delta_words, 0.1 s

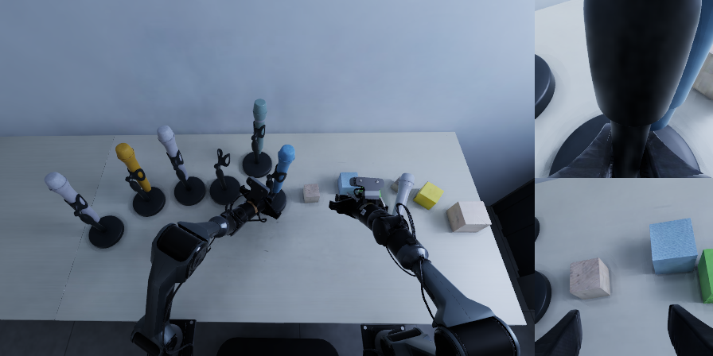R 214 794 367, -18 71 68, 97 23 2, 61. L -15 917 446, 55 50 67, 77 0 -63, 16. Camera 967, -3 87 48, 100 3 0

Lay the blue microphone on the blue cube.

R left 37 up 13 near 7 tipaway 8 ccw 4 tipleft 2 open 1 L right 5 up 32 away 8 tipaway 3 tipright 2 close 16
